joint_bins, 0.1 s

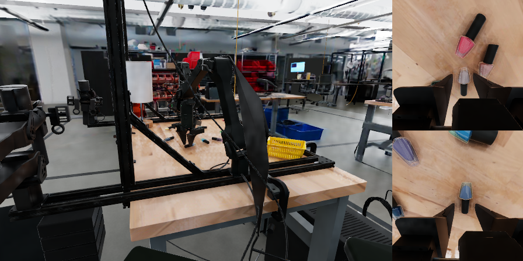R joints 17 113 74 -52 -1 80, -100 -128 23, 1 -3 -100, 45 -89 3, 39. L joints 3 97 53 -46 0 42, 7 195 18, 0 2 -100, -77 64 1, 38. Camera -321 -1032 351, 27 92 -27, 96 -28 0

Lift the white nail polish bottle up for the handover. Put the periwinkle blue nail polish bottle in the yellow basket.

128 129 128 128 128 128 121 128 129 128 129 128 128 118
